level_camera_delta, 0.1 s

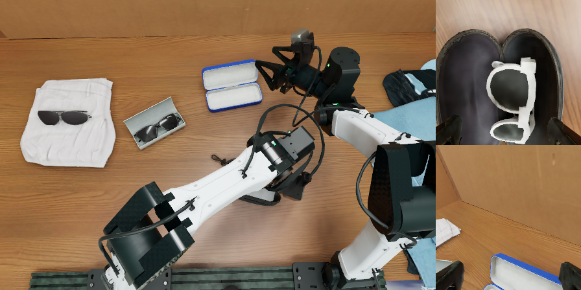R 124 590 453, -76 14 64, 65 23 72, 68. L 109 719 170, 7 100 5, -28 7 -96, 61. Camera 801, 0 94 35, 100 0 0

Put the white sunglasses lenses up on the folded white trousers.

R500500500500500500501 L507515501498501503501
